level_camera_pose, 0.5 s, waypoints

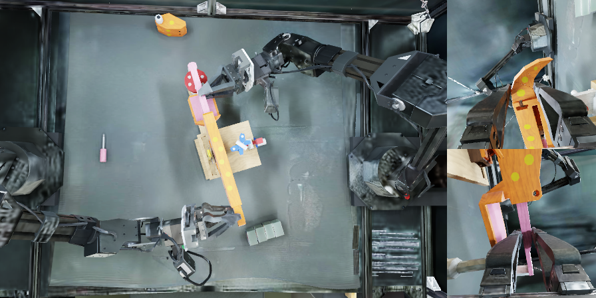R -3 679 157, -85 -2 -53, -6 -99 13, 13. L 64 667 -103, 99 1 14, -4 98 21, 32. Camera 846, 6 100 5, 100 -6 0
R499670289415498447494401513013 L516667224599501514496598521032

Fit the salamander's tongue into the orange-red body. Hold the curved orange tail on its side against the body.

R500670286416497446494401514000 L516667224599501514496598521000
